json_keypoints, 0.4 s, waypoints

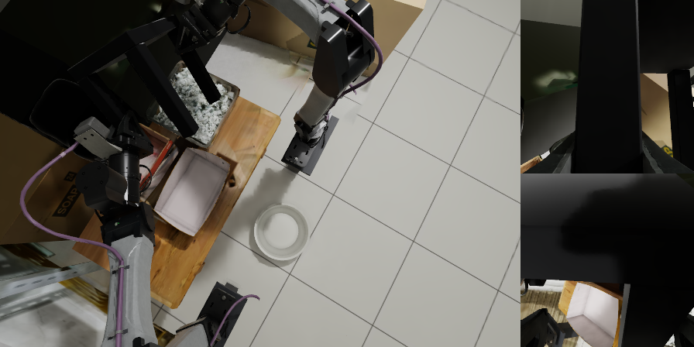R 341 -275 691, 44 73 -52, 25 -66 -71, 80. L 368 -60 690, 59 -79 -17, -67 -60 44, 30. Camera 5 -1 1260, 8 -16 -98, -88 -47 0
{"right": {"points": [287.9, -362.5, 754.0, 328.6, -242.2, 726.4, 353.7, -308.3, 656.0]}, "left": {"points": [297.5, 35.0, 709.4, 351.4, -74.8, 700.5, 385.4, -44.7, 678.6]}}

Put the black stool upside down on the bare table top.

{"right": {"points": [256.2, -409.8, 769.5, 298.2, -290.5, 739.2, 318.9, -358.0, 668.0]}, "left": {"points": [293.6, 97.5, 828.7, 349.4, -9.0, 821.0, 365.6, 1.8, 816.3]}}
